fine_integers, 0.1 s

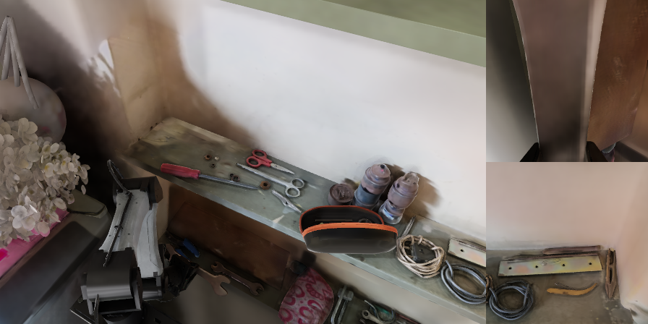R 276 -352 761, 84 1 -54, 0 -100 -2, 98. L 269 385 100, 72 -18 -67, 68 -5 73, 23. Camera -118 8 1149, 60 32 -74, 48 -88 1
27585,-35247,76129,-27368,87,-15010,9812,26875,38466,9957,17969,15769,5988,2271

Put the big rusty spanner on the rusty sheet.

27583,-35236,76129,-27365,85,-15009,9820,29819,38905,8657,17265,15047,6735,0
